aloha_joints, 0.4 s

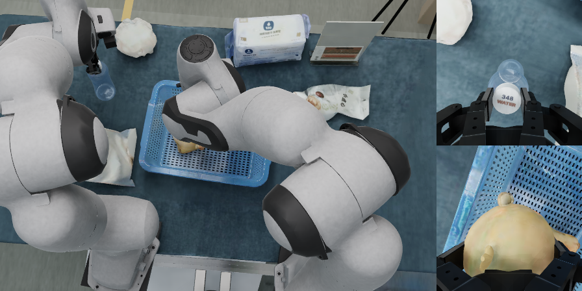R joints 50 9 -5 -134 1 145 62, 371 120 139, 2 2 -100, -89 -46 -3, 82. L joints 9 -5 12 -145 2 140 38, 418 416 176, -1 1 -100, -89 -45 1, 30. Camera -67 -15 1288, 28 5 -96, 20 -98 0
[0.162, -0.086, 0.213, -2.537, 0.043, 2.445, 0.661, 0.36, 0.866, 0.162, -0.085, -2.336, 0.022, 2.524, 1.081, 0.97]

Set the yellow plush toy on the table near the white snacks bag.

[0.161, -0.100, 0.214, -2.555, 0.035, 2.457, 0.674, 0.00, 0.868, 0.128, -0.084, -2.310, 0.015, 2.434, 1.080, 0.50]
